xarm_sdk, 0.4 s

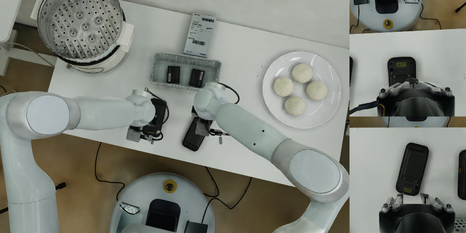R 487 -68 75, 0 -1 -100, 4 100 -1, 42. L 424 137 38, 0 0 -100, 5 100 0, 0. Camera 317 -4 1233, 12 3 -99, 22 -98 -1
right.set_servo_cartesian([486.7, -67.6, 75.4, -179.7, -0.2, 177.7])
right.set_gripper_position(396)
left.set_servo_cartesian([424.2, 137.4, 37.6, 179.8, 0.1, 177.3])
left.set_gripper_position(0)

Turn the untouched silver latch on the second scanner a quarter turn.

right.set_servo_cartesian([495.6, -70.5, 82.4, -179.7, -0.1, 177.6])
right.set_gripper_position(507)
left.set_servo_cartesian([429.9, 115.3, 41.7, 180.1, 0.0, 168.2])
